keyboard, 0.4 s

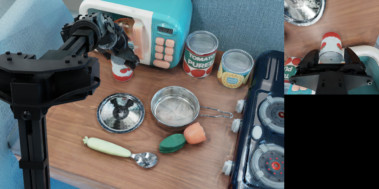R -45 572 487, 23 92 32, -83 1 56, 52. Camera 627, 0 82 57, 100 0 0

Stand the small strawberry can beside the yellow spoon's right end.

> f10
